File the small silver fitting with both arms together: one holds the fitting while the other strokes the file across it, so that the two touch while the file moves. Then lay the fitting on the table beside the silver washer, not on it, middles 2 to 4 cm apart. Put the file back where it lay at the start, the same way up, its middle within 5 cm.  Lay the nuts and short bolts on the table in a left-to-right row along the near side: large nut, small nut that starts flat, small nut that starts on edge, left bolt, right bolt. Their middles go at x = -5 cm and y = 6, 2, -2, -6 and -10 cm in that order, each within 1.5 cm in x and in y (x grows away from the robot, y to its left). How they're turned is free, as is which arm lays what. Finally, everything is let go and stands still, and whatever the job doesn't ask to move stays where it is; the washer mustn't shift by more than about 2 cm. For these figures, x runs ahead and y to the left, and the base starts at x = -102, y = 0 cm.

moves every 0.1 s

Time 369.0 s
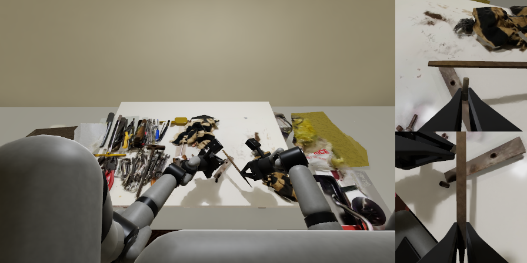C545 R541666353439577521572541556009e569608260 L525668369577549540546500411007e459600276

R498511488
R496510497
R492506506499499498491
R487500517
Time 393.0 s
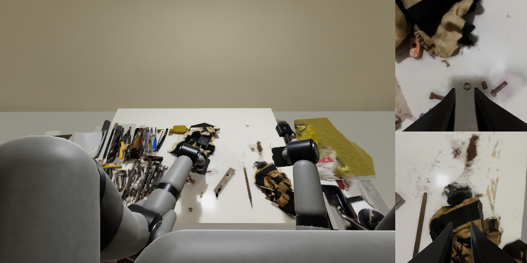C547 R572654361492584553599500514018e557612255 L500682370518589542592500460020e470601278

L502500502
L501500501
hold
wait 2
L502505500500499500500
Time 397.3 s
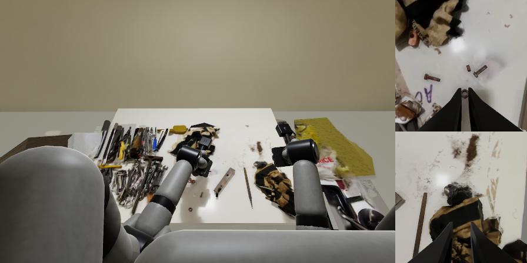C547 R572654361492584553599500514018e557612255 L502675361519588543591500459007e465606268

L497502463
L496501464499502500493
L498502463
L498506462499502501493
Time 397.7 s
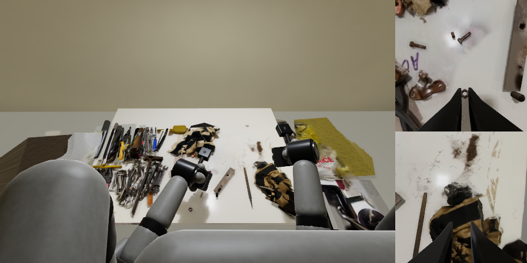C547 R572654361492584553599500514018e557612255 L501674348520588543590500457007e460610256

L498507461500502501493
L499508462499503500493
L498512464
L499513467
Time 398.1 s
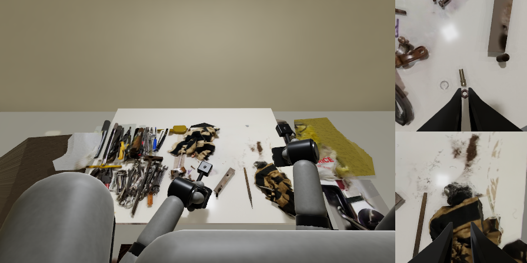C547 R572654361492584553599500514018e557612255 L500677333521589541589500455007e456611245

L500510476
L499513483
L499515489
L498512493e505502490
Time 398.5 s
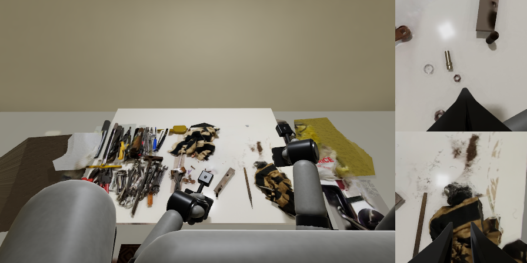C547 R572654361492584553599500514018e557612255 L501681327522588542589499455000e455611239

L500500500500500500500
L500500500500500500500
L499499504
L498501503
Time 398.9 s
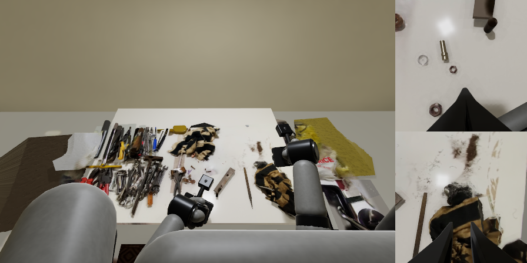C547 R572654361492584553599500514018e557612255 L501682325522589540589499454000e457611237

L498500504
L498500504
L497499508497494502520
L497498512493488504520
L501498513492487503516
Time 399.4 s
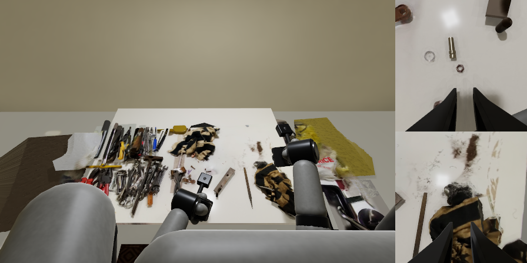C547 R572654361492584553599500514018e557612255 L500682326515592536593500463018e462613239

L503497515495491501500
L500499513496493501500
L499500510496493502500e526503508
L500499509497495501500e525502505
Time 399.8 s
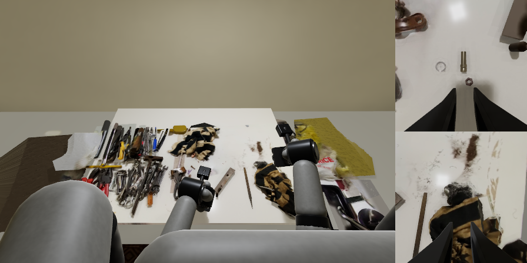C547 R572654361492584553599500514018e557612255 L499681331508594532596501472019e471614244

L504500508495491500500
Re500501500 L503504500494493500500e519500508
Re500501500 L503502500498497500500e505500505
Re500501500 Le495500503
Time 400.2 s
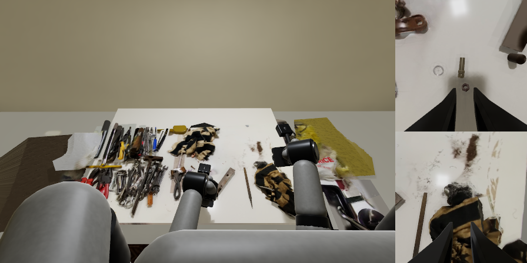C547 R572654361492584553599500514018e557612255 L501682332506596528598499480019e478614246

Re500501500 L498501500e493500503
Re500501500 L498501502e493500504
L498502504496494502500
L499502503496494502500
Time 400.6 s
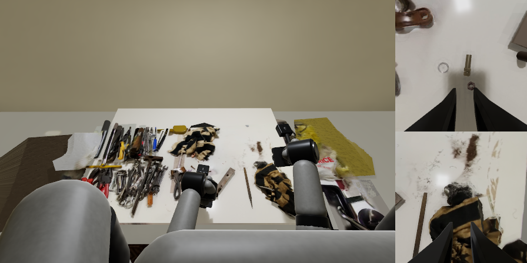C547 R572654361492584553599500514018e557612255 L499683332503597525599501483019e477614248

L504498504498497500500
L502498503
L501499501
hold
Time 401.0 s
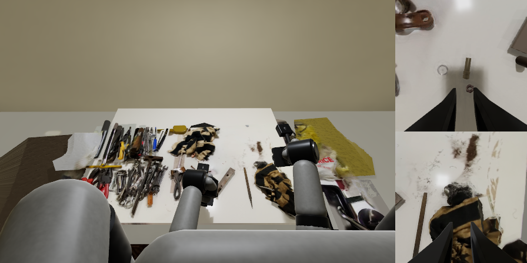C547 R572654361492584553599500514018e557612255 L499683332503597525599501485019e479613249

hold
hold
hold
hold
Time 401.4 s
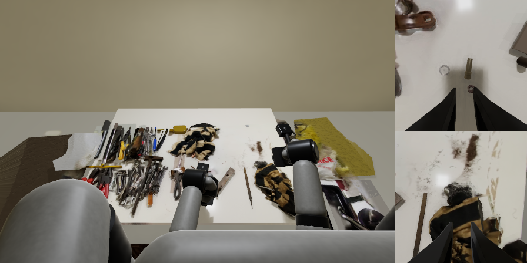C547 R572654361492584553599500514018e557612255 L499683333502597525599502485019e479613249

hold
hold
L501503501
L502506501
L503507501
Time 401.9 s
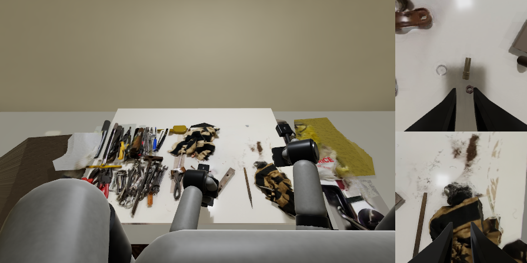C547 R572654361492584553599500514018e557612255 L500684332502597524599502484019e479613250

L502506502
L500505502
L499504503
L499503502
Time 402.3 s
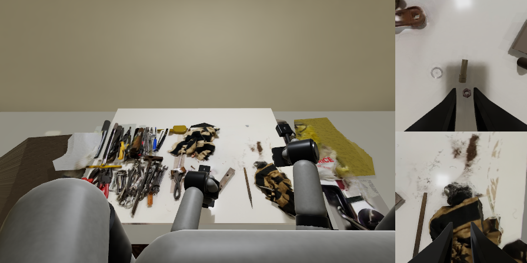C547 R572654361492584553599500514018e557612255 L501686332502597524599501484019e480613250

L500502502
L500502502
L500502502
L500502502
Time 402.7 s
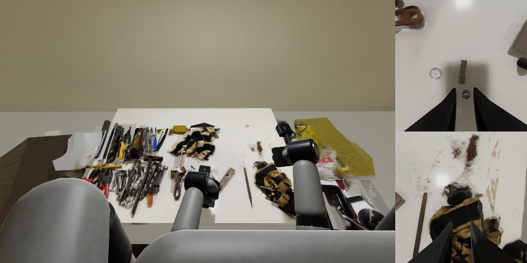C547 R572654361492584553599500514018e557612255 L501686332502597524599501484019e480613250

L500501502
L500501502
L499501502
L500501501
L500501501
hold
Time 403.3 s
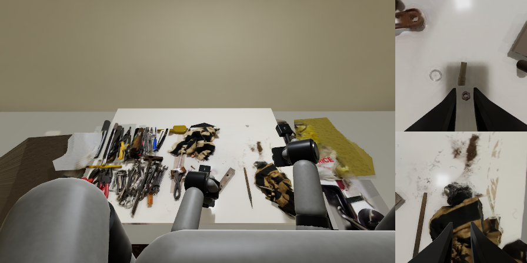C547 R572654361492584553599500514018e557612255 L501686333503597524599501484019e480613250

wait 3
L499502500
L499503500
L499503500
L499503500
L499503500
L499503500
L499502500
L499502500
L499503500
L499503500
L499502499
L499501497
L499501497
L499501497
L499501498
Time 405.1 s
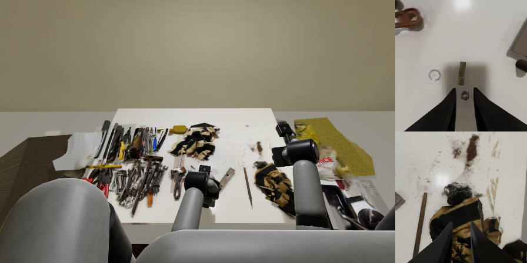C547 R572654361492584553599500514018e557612255 L501686333503597524599501484019e480613250

hold
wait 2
L500501497
L500501495
L499502496
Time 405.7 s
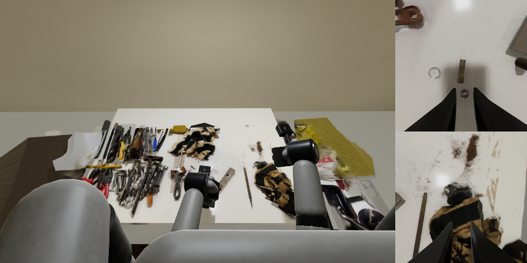C547 R572654361492584553599500514018e557612255 L501686332503597525599500485019e480613249

L498502498
L499501499
hold
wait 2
L499501499500500500481
